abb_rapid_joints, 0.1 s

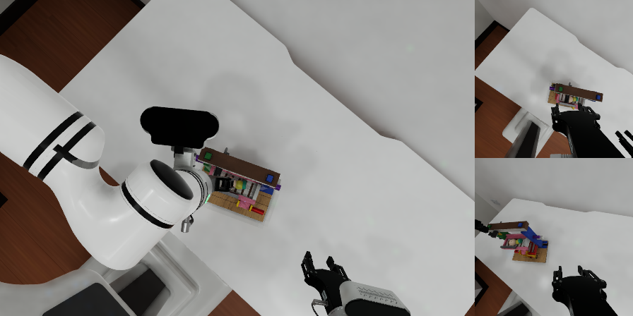R joints 50 52 -3 98 22 0 -96, 342 -230 165, 33 37 -87, 48 -86 -18, 46. L joints -98 -82 -21 -93 -91 68 52, 309 47 246, 15 3 -99, 59 -81 6, 59. Camera 319 -14 843, 9 9 -99, 68 -73 0
T_ROB_R: MoveAbsJ [50.5,52.3,-2.7,98.2,21.8,0.3,-95.7], vmax, fine, tool0;
T_ROB_R: g_MoveTo 46.3;
T_ROB_L: MoveAbsJ [-97.7,-82.4,-21.4,-93.1,-90.7,68.3,52.0], vmax, fine, tool0;
T_ROB_L: g_MoveTo 58.7;

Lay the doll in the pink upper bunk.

T_ROB_R: g_MoveTo 46.5;
T_ROB_L: MoveAbsJ [-89.3,-72.2,-21.3,-104.3,-86.9,62.6,52.1], vmax, fine, tool0;
T_ROB_L: g_MoveTo 58.9;
